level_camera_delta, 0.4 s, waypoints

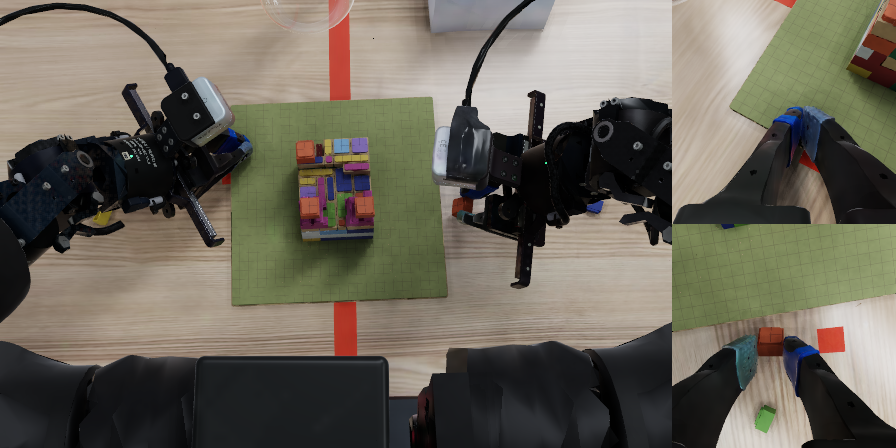R 104 821 266, -49 87 7, 14 0 99, 15. L -97 836 328, 68 61 40, 50 0 -87, 0. Camera 849, -1 96 29, 100 1 0

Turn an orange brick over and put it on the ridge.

R510506502509512548485 L501498501500500499500
